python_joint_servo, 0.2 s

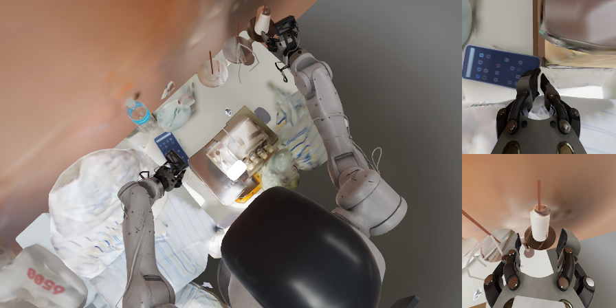R joints -74 -66 114 -89 -69 -7 26, 556 -545 238, 94 -26 -21, -26 -96 0, 74. L joints 35 -73 -25 -51 69 -54 -10, 460 12 26, 0 -69 -73, -100 0 0, 0. Camera 194 19 1269, 14 -14 -98, -71 -71 0
right.servo_j([-1.295, -1.161, 1.987, -1.559, -1.211, -0.128, 0.459])
right.gripper.move(0.074)
left.servo_j([0.607, -1.281, -0.432, -0.883, 1.206, -0.945, -0.166])
left.gripper.move(0.000)

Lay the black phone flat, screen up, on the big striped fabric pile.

right.gripper.move(0.075)
left.servo_j([0.600, -1.264, -0.444, -0.927, 1.160, -0.950, -0.230])
